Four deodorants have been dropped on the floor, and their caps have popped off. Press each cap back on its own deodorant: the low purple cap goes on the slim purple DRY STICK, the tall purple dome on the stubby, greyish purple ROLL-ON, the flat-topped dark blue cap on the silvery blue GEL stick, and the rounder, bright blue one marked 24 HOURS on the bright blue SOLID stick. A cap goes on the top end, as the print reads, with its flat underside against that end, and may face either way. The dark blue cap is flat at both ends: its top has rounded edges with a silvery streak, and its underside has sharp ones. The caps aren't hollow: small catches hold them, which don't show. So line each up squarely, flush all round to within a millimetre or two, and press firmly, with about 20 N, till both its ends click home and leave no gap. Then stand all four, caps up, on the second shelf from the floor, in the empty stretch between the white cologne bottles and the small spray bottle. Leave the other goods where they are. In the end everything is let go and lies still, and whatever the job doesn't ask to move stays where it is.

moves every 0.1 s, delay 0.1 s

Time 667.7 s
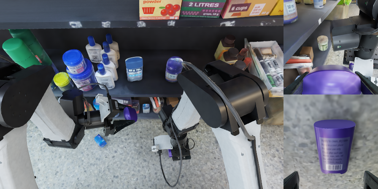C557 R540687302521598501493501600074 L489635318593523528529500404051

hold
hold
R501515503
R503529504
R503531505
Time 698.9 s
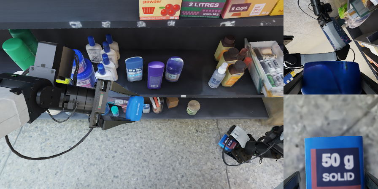C557 R598699309467589532569499573071 L494591298594535504515449585057

R502499506 L500510510504497502490
R501499503500500499460 L499511508503498503490
R501499501500500499460 L499511506503498503490
R501499500500500500460 L499510505502499502490
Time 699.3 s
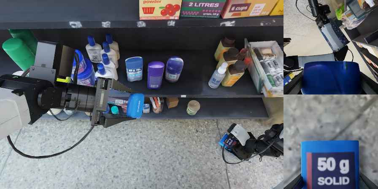C557 R598699311468589533569498572056 L494591300593535506514448584057

R500499500501500500460 L500507503
R501499500501500500460 L500503503
hold
hold
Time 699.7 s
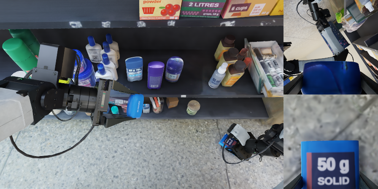C557 R598699311468589533569498572056 L494593301593537508514447584057

R498485500
R495470500503499500490
R495469500
R490461506508499499490
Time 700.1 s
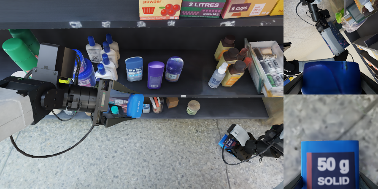C557 R597696309467589532569499572056 L494593301593537508514447584057

R484459510512498499490
R478461508512498500490
R472462510515497502490
R473462515519497502490
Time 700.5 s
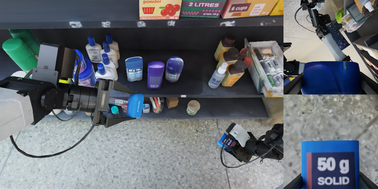C557 R591687308468588536568495573056 L494593301593537508514447583057

R470458516521497502490
R469456518523496503490
R469455520524495503490
R470455520524494504490
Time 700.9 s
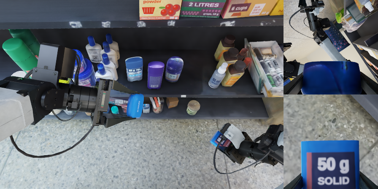C557 R580679307464581545565487575056 L494593301593537508514447583057

R468454518524493505490
R467454517523493506490
R468455517523492507490
R467454516522491507490
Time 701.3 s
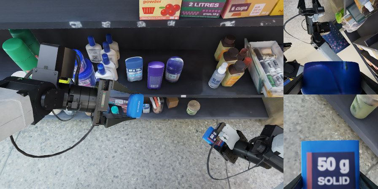C557 R569670309457572555562479576056 L494593301593537508514447583057

R466453515522490508490
R467454513521490508490
R465454512521489509490
R464453511521489510490
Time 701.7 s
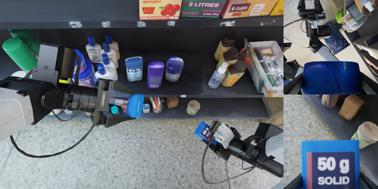C557 R559661310448561560557472577056 L494593301593537508514447583057

R466455510520489509490
R466453510520488510490
R466452510519486510490
R468454508518487509490
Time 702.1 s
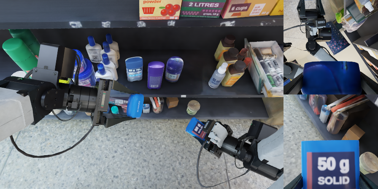C557 R549652311437549561552467579056 L494593301593537508514447583057

R466453506518486509490
R464453503517485510490
R467456503516485510490
R467454503516484509490
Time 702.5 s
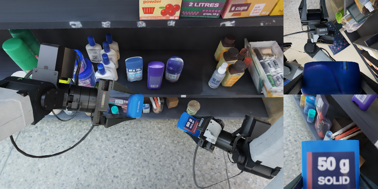C557 R538643313427537557545463581056 L494593301593537508514447584057

R466453502516484509490
R469456502515485508490
R468455501515483509490
R468454502514483509490
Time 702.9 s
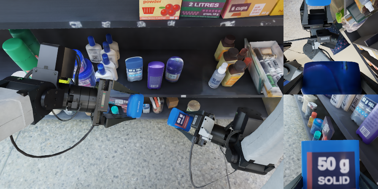C557 R528635313417526549536459584056 L494593301593537508514447584057

R471456503515484508490
R470454503515483507490
R469453502515482507490
R472457501514484506490
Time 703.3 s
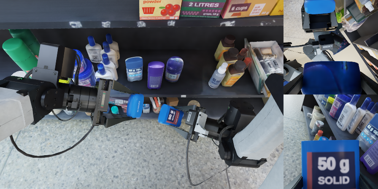C557 R519627313409517537527456586056 L494593301593537508514447583057

R474458499512486505490
R478463496510490505490
R480463496510491504490
R485469497509493503490
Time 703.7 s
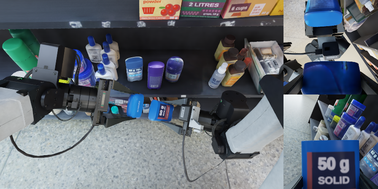C557 R510619312404511526518453586056 L494593301593537508514447583057

R489470498509496502490
R490473498508497502490
R491476498507498502490
R492479498505499501490
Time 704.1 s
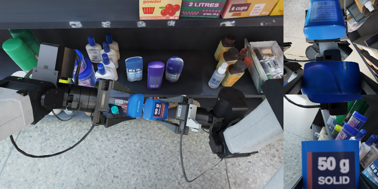C557 R506614310403508522515450585056 L494593301593537508514447583057

R493480499505500501490
R494480499505501501490
R494483499504502500490
R495486500503502500490
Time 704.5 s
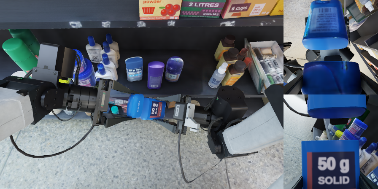C557 R504610309402507520514449585056 L494593301593537508514447583057

R497488500503502500490
R499492501502502500490
R500493501502503500490
R500492501503502500490
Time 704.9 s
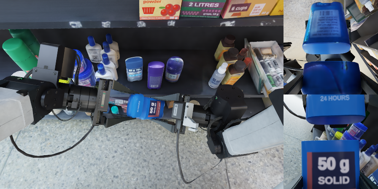C557 R503609309402508520514449585056 L494593301593537508514447583057

R500492501503502501490
R500493500503501501490
R500496499
R500496500
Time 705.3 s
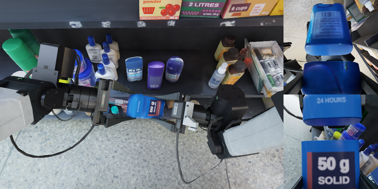C557 R503608309403507522515449585056 L494593301593537508514447583057

R500495500503500500490
R500496500
R500497500
hold
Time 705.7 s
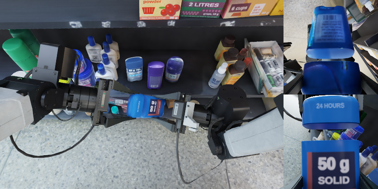C557 R503607309403507522515447583056 L494593301593537508514447583057

hold
hold
hold
hold
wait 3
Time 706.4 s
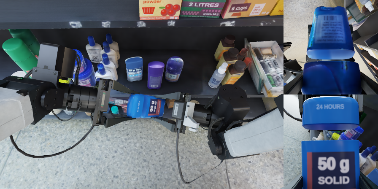C557 R503606309403506522515446583056 L494593301593537508514447583057

hold
R501501500499501500490 L500500499501499501490
R501499500 L499500499
R500499500 L500501500
R499498499 L501502500
R499497499 L501502500
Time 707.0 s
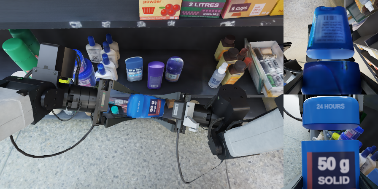C557 R503607309403507522515446583056 L494593301593536508514447584057

R498497499 L502503501
R499497498 L502504501
R498497498500501499490 L502505502
R498496497502501500490 L501506503500497501490
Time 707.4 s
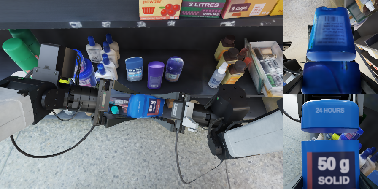C557 R502606309403507522515446583056 L495593301593536507514447584057

R498496497504502501490 L501508503499495501490
R498496495504500502490 L500510502499495502490
R497493494505498502490 L500510503499495503490
R495489493505493501490 L499511504502498505490
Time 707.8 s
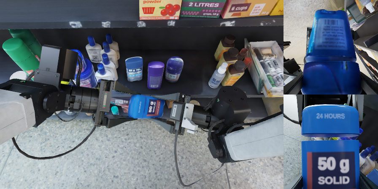C557 R503606308403507524517446582056 L495594301593536508513449585057

R493487491504488500490 L498513503505501508490
R490480483508483501490 L497521504504499511490
R486471475514478503490 L496528506502498513490
R485468470518477505490 L495533506499495513490
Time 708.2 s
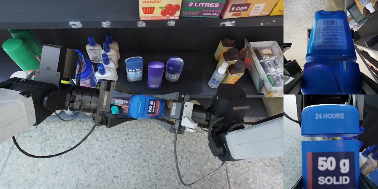C557 R502606309403509523515447584056 L495594301593537508514447584057

R483464466521475506490 L494536507498494514490
R482459461525473507490 L493540508497492516490
R480456456529471508490 L493545509496491517490
R480456456529472508490 L493545509495489516490
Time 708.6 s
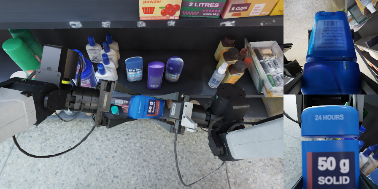C557 R502606308403509523515447584056 L495595301593537507515448584057

R480458457529474508490 L492545509495488516490
R482461457529474507490 L491546508494488517490
R481461458530474507490 L491546507493488517490
R482460460528471506490 L491546508495491518490
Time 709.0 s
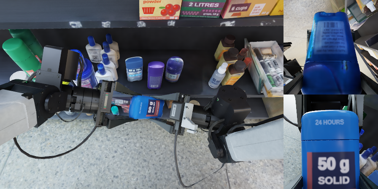C557 R502605308403508523516447583056 L495594301593536507514447584057

R482459459526468504490 L491545507497494520490
R482459460527468504490 L491545506496494520490
R482458460527468505490 L491543506496494519490
R485465466523473505490 L492536504498495516490
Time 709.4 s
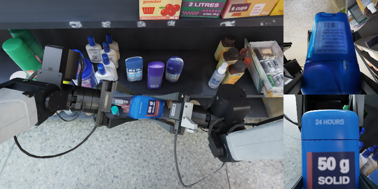C557 R502606308403509523515447584056 L495595301593537507514449585057

R489472472519478504490 L493529502499496513490
R492479479515483504490 L494521502500497509490
R495485486510488503490 L496514501501498506490
R498492492506494502490 L497506500502498503490
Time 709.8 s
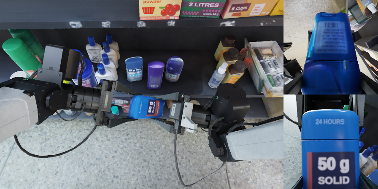C557 R502606308403509523515447584056 L495595301593537506515449585057

R501498499502498501490 L498499500503499501490
R501498499 L498500500503499501490
R504503504499502501490 L499495500504500499490
R506507508497505500490 L500490499504500497490
R507511511495507500490 L501487499505500496490
R507512511494508499490 L501485498505501495490
R507512510494507499490 L501486498505501495490
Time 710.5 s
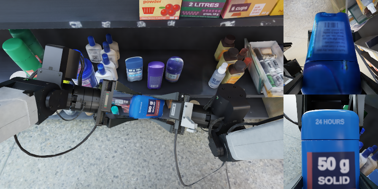C557 R502606308403509523515447583056 L495595301593537507515449585057

R507512510494507499490 L501486498505501496490
R506512510494507499490 L501486498505501496490
R506512510494507499490 L501486498505501496490
R507512510494507499490 L501486498505501495490
R506512509494507499490 L501486498505501495490
R505510507496505499490 L501490498504501497490
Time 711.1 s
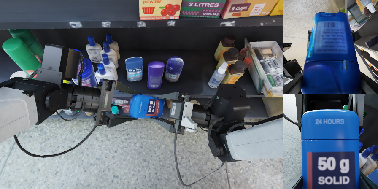C557 R502605308403508523516447583056 L495594301593537507514448584057

R504508505497504499490 L501493498503501498490
R502505503498502499490 L501495498
R501504501498501500490 L501497499501500499490
R500502500499500500490 L500499499
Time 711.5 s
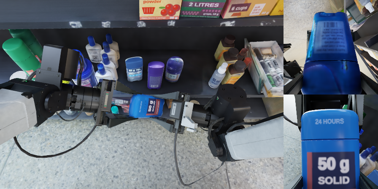C557 R502605309403508524516447583056 L495594301593537508514447583057

R499500499500499500490 L500501499500500500490
hold
hold
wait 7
R500500499500500500505 L500500500
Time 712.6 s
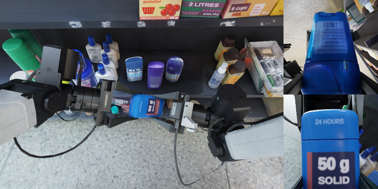C557 R502605309403507523516447583056 L495594301593537508514446583057

R500499500
R500499500500500500524
R500499500500500500524
R500498499501499500515
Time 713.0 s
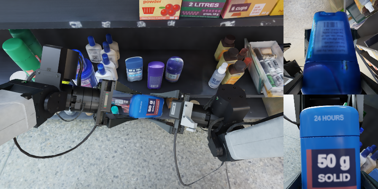C557 R502606309403509525517448584071 L495594301593536508514446583057

R499495498503498501500 L499504502
R499494497503498501500 L499505502
R499494497503498501500 L499505502
R499494498502503498500 L500505502
R499495499499507495500 L500505502
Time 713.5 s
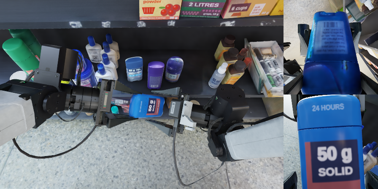C557 R502607309404509526517449584079 L496593301593536508514446583057

R500496499497511492500 L500504502
R499501498494512490500 L499504502
R500509499491513487500 L499503502
R501515500489514486500 L500502501
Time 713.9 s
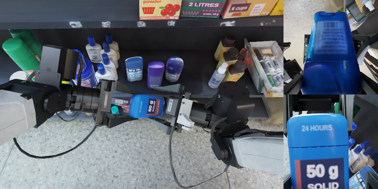C557 R502602310407514534522446581079 L496594301593536508514447583057

R502515500490514484500
R502513502491513483500
R503509503493513480500
R503504505494513479500
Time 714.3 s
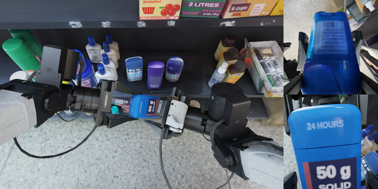C557 R502606309415530542523449583079 L496594301593536508514447583057

R503503504496513477500
R505505504496512476500
R507506503496511475500
R508504503497511474500
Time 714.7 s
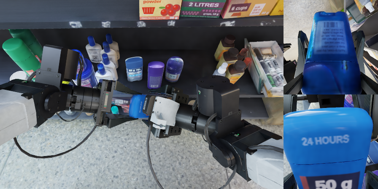C557 R502607309428549549520448583079 L495594301593537508514447583057

R508501502498510478500
R507499502499510481500
R508498503500509486500
R506496503500508490500
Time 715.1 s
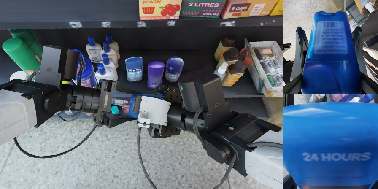C557 R503609309444564552515446583079 L495594301593537508514447583057

R504495504501506494500
R502493504501504497500
R499492503501503499500
R497491504
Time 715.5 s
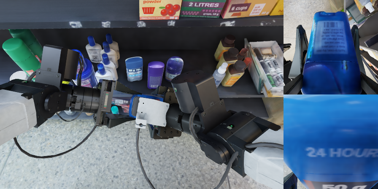C557 R505610309451569554514445583079 L495594301593537508514447583057

R496490504
R497491504
R498495502
R499498500
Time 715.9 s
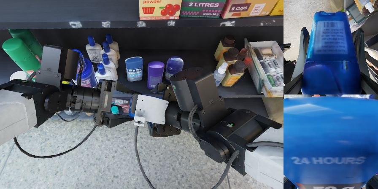C557 R505608310452568555515444582079 L495594301593537508514447583057

R499499499500500501460
R499500500500500501460
R500500500500500501460
R500499501501500501460
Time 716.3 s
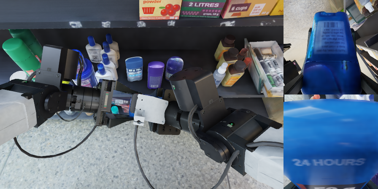C557 R505608310452568555515445582056 L495594301593537508514446583057

R500499501501500501460
R499499501501500501460
R500499500
hold
L499500500500500500534
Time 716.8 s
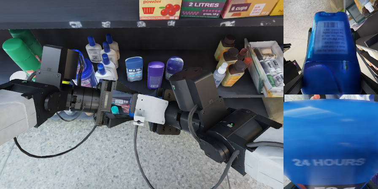C557 R505608310452568555515445582056 L495594301593537508514446583057

L499500500500500500534
L500500500500500500527
hold
hold
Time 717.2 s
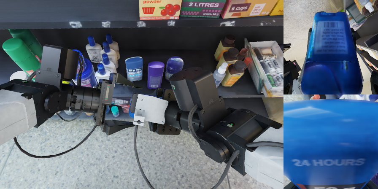C557 R505608310452568555516445582056 L495594301593537508514446583089

hold
L491497499
L483493498
L476490497
